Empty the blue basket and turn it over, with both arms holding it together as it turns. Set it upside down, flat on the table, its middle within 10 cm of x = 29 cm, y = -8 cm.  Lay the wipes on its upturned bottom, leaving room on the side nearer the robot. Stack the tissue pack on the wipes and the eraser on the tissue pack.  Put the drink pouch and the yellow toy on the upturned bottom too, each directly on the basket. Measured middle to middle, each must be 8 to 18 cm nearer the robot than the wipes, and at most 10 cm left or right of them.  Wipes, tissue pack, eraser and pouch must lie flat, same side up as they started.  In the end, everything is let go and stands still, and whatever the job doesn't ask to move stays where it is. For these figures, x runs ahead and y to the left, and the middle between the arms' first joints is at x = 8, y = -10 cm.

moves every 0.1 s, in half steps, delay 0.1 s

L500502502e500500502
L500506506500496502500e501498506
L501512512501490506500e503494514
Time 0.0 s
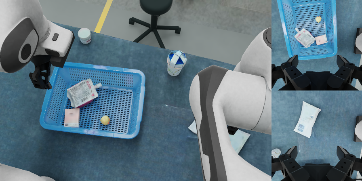C565 R563680316501600497475497403085e534594203 L442680346501600498478498403085e412594233

L501520520504482509500e506490523
L501532529505476513500e507484535
L505544536506472517500e510480547
L508554539509468520500e514476556
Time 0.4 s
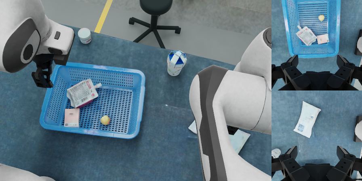C565 R563680316501600497475497403085e534594203 L442681349498600500487500401085e413593236

L513560544511464520500e516476564
L518566545513462519500e520476569
L523570544515460519500e522476573
L530572544517460516500e525478576
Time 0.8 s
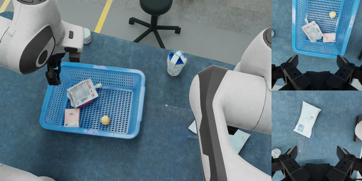C565 R563680316501600497475497403085e534594203 L444688356488599505505506400085e415590244

L535576541520460514500e526480580
L543578539521462511500e529482581
L548580533520462507500e529486581
L554582526521464503500e531488583
